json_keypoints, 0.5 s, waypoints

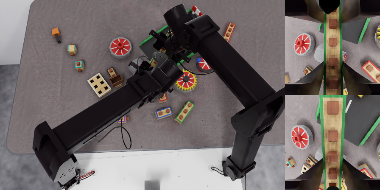R 431 -56 150, 27 31 -91, -47 -79 -41, 31. L 358 -9 146, 65 -1 -76, -47 -78 -40, 31. Camera 76 32 765, 30 -1 -95, -5 -100 0
{"right": {"points": [398.7, -93.0, 259.5, 443.3, -35.7, 160.6, 419.4, -75.9, 139.7]}, "left": {"points": [279.3, -8.8, 237.3, 345.4, -29.4, 136.1, 369.6, 10.6, 156.6]}}

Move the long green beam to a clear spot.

{"right": {"points": [398.6, -94.1, 259.7, 436.3, -48.6, 154.7, 427.0, -64.3, 146.5]}, "left": {"points": [279.3, -8.9, 238.8, 342.6, -35.7, 135.2, 373.1, 15.2, 160.8]}}
